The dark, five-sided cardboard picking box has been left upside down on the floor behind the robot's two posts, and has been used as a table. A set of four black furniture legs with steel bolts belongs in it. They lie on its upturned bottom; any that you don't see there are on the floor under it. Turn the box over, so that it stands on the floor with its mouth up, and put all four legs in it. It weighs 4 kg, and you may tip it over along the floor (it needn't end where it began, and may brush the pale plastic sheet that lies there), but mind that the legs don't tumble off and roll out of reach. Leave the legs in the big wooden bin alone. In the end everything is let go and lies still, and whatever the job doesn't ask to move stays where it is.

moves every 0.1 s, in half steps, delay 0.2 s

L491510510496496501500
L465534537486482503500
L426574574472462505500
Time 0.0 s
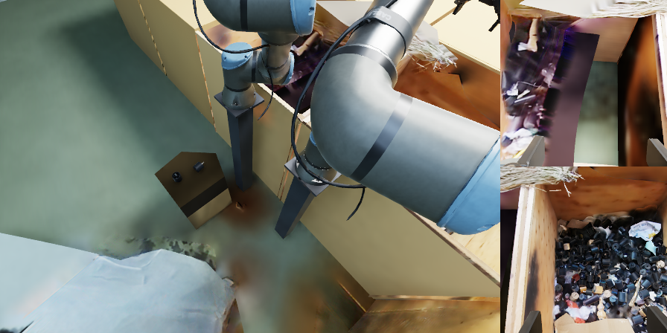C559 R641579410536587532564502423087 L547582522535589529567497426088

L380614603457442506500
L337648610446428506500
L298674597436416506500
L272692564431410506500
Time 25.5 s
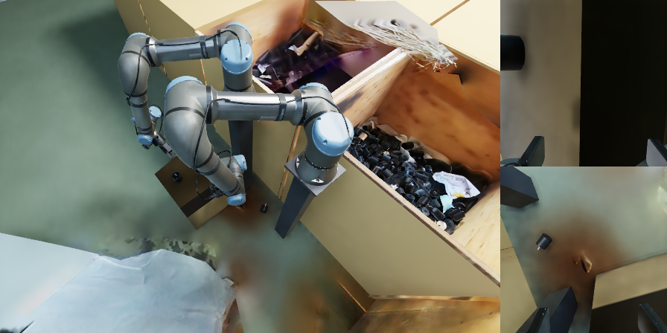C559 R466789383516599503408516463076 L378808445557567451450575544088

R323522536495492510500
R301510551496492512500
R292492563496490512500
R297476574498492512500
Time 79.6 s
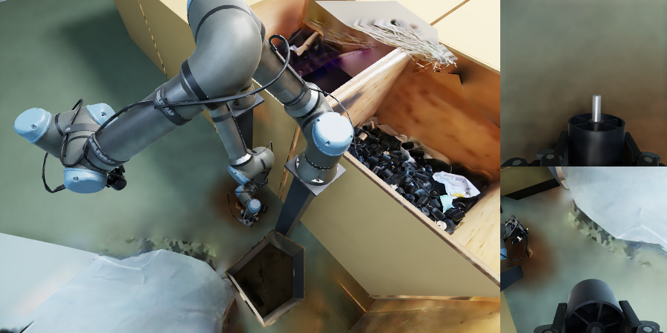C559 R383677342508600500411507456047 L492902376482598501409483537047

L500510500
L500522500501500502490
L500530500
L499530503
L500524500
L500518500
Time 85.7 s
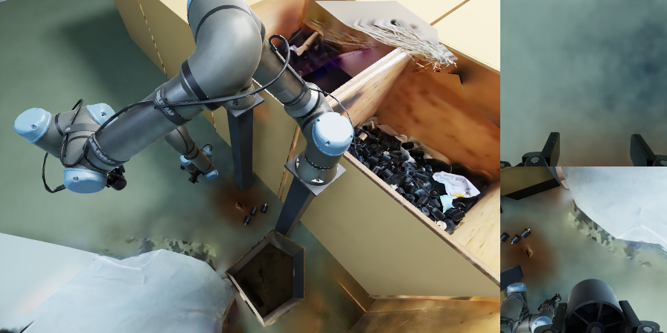C559 R383677342508600500411507456047 L406879446508599508556489582064

R502516484500498500490
R516562438500492496490
R540630372501486491490
R580698311503478486490
R563644365503484490490
R599672349504480488490
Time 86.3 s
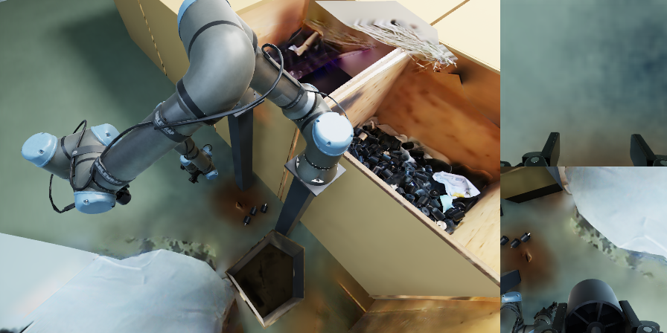C559 R387691328512599501414510451047 L406879446508599508556489582064

R650716329504476483490
R638690349505478485490
R672696370507476484490
R724720381509472486490
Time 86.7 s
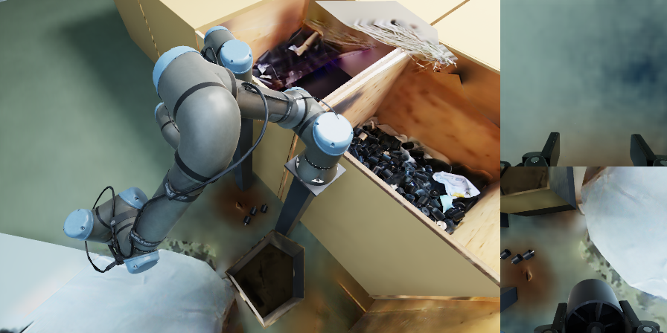C559 R408726298520598505423519440047 L405879446508599508556489582064

R703694398509476486490
R715680441512476487490
R746686474514472486490
R721664482513474489490
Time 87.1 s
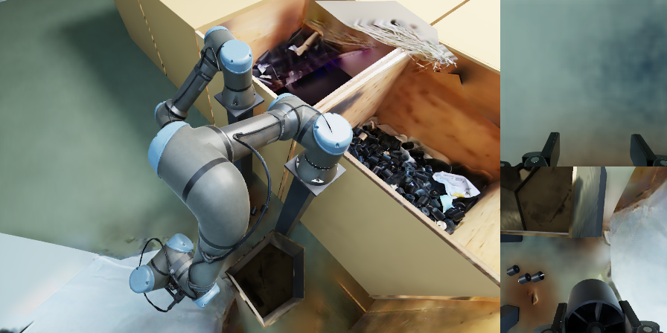C559 R442760278527595514434528430047 L405879446508599508556489582064

R701636524513478490490
R702628554514476492490
R679610550512478493490
R643584564511482496490
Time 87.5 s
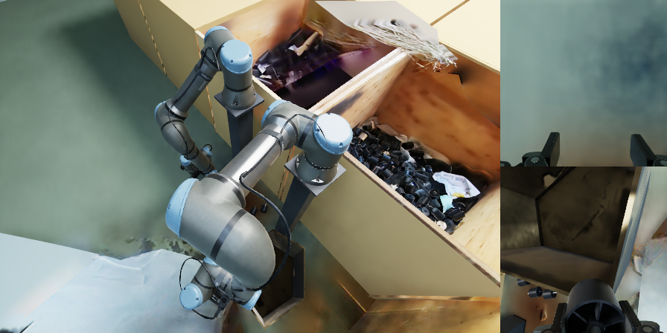C559 R481789277530592526448538424047 L405879446508599508556489582064

R626570573511484496490
R642576592515480494490
R581544563509488496490
R533518530504494499490
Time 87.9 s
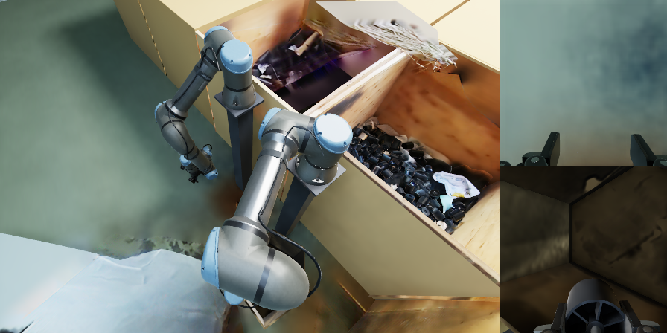C559 R510806290529588537460546421047 L405879446508599508556489582064

R508506510
hold
hold
hold
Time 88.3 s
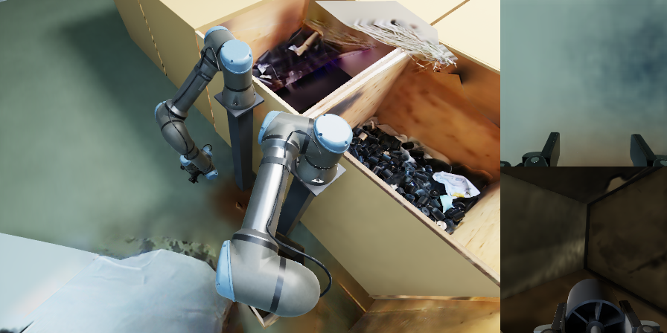C559 R518810295529587540463549421047 L405879446508599508556489582064

R499516496498498501490
R492556484495494504490
R484608470488488507490
R477654464482480509490
R477676468478476511490
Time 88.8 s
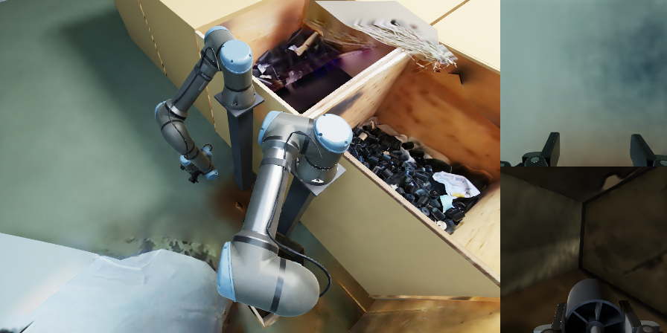C559 R517816294526588539465546419047 L405879446508599508556489582064

R480678476479476513490
R484662487481478512490
R488628496485482510490
R493582503490488506490
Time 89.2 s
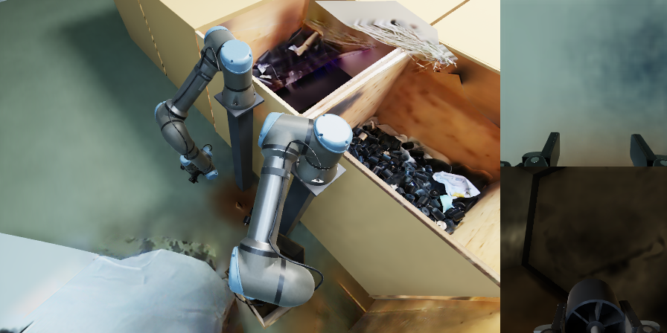C559 R513846288515594530474533409047 L405879446508599508556489582064

R497536503495496504490
R500510500
hold
hold
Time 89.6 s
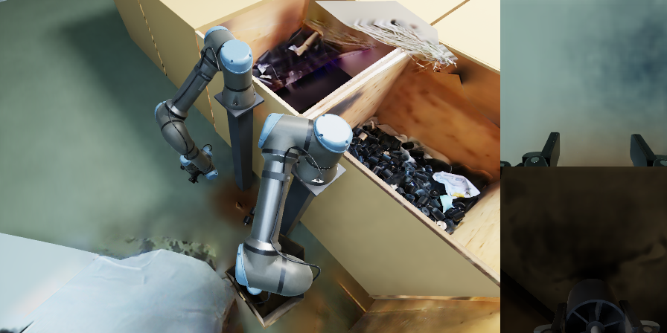C559 R511860288510596525479527406047 L405879446508599508556489582064

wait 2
R501512502
R501522502502500499490
R501530502
R500530500
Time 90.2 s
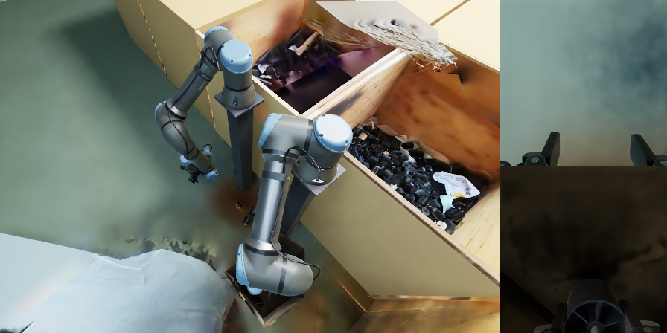C559 R511861288509596525479527406047 L405879446508599508556489582064

R501526502
R501520502
R501512502
R500508500
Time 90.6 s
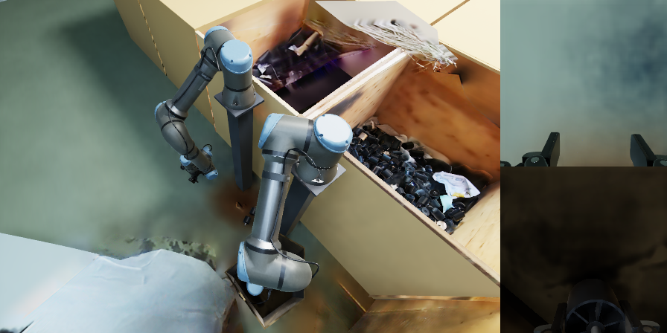C559 R511866288510596526479527406047 L405879446508599508556489582064

R500504500500500500518
R500502500500500500518
R500500500500500500518
R500500500500500500514
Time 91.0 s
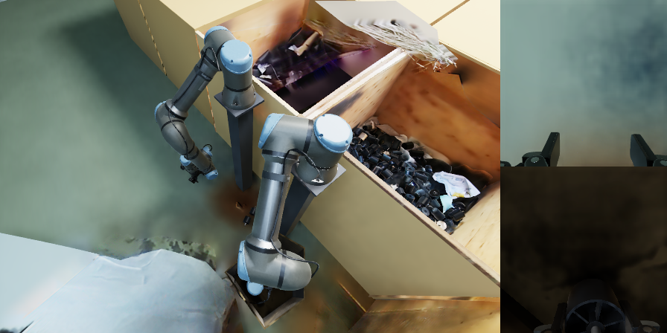C559 R511868288510596526479527406048 L405879446508599508556489582064

hold
hold
hold
hold
